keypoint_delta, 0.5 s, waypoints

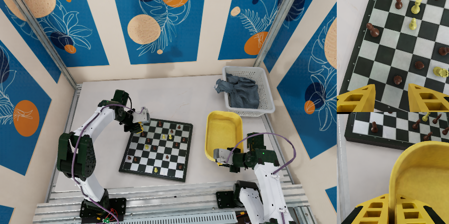R 209 834 296, -64 72 26, 12 -24 96, 5. L -155 839 480, 49 86 13, 12 9 -99, 31. Camera 954, -2 83 55, 100 2 0

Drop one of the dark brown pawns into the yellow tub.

R496521497485484499483488489 L509516499490505511490503501
